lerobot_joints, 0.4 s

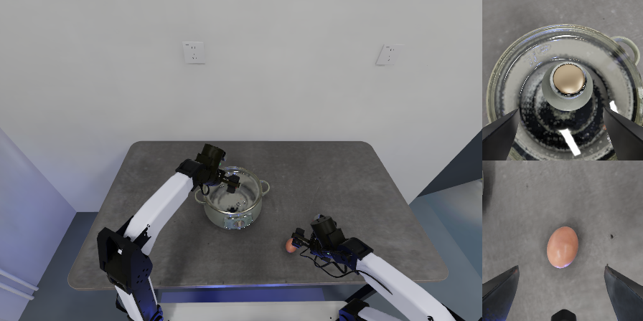R joints 28 55 37 -39 4 49, 230 -190 107, 48 20 -86, -28 -89 -36, 70. L joints -28 98 97 -50 0 -1, 409 93 237, 53 -28 -80, -44 -90 3, 73. Camera -120 52 884, 70 -3 -72, -2 -100 2
{"right_j1.pos": 28.5, "right_j2.pos": 54.9, "right_j3.pos": 37.3, "right_j4.pos": -38.6, "right_j5.pos": 3.7, "right_j6.pos": 49.2, "right_grip.pos": 80, "left_j1.pos": -28.1, "left_j2.pos": 97.6, "left_j3.pos": 96.8, "left_j4.pos": -49.6, "left_j5.pos": -0.1, "left_j6.pos": -1.5, "left_grip.pos": 83}

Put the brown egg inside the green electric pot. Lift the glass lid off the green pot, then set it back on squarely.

{"right_j1.pos": 32.2, "right_j2.pos": 66.1, "right_j3.pos": 45.8, "right_j4.pos": -45.2, "right_j5.pos": 8.3, "right_j6.pos": 56.7, "right_grip.pos": 79, "left_j1.pos": -29.7, "left_j2.pos": 104.8, "left_j3.pos": 105.3, "left_j4.pos": -53.9, "left_j5.pos": -1.3, "left_j6.pos": -0.3, "left_grip.pos": 82}
